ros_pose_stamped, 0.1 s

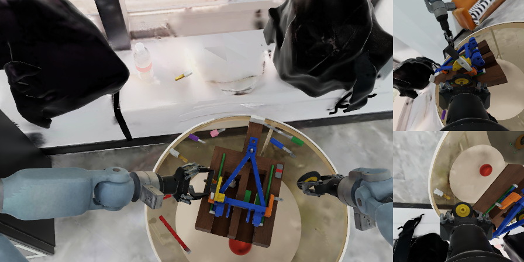R 558 -160 121, 26 39 -89, -63 76 15, 72. L 437 106 140, 51 -65 -57, -80 -11 -60, 72. Camera 129 17 1232, 37 15 -92, 39 -92 0
right_pose: {position: {x: 0.5579, y: -0.1605, z: 0.1211}, orientation: {x: -0.312, y: 0.920, z: 0.146, w: 0.190}}
right_gripper: {position: 0.0716}
left_pose: {position: {x: 0.4367, y: 0.1064, z: 0.1398}, orientation: {x: 0.582, y: -0.667, z: 0.465, w: 0.021}}
left_gripper: {position: 0.0719}

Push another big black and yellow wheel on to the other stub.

right_pose: {position: {x: 0.5601, y: -0.1615, z: 0.1225}, orientation: {x: -0.494, y: 0.835, z: 0.103, w: 0.218}}
right_gripper: {position: 0.0303}
left_pose: {position: {x: 0.4366, y: 0.1063, z: 0.1398}, orientation: {x: 0.581, y: -0.667, z: 0.465, w: 0.022}}
left_gripper: {position: 0.0666}
